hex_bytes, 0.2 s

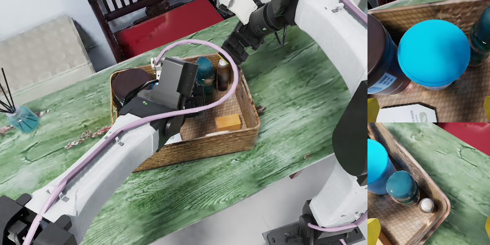R 67 481 492, -52 75 41, 53 -9 84, 94. L -92 544 373, -11 71 70, 99 6 9, 94. Camera 710, -10 87 48, 99 11 0

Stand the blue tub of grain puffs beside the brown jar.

80080080080080080000085F7316366EC8598BE000
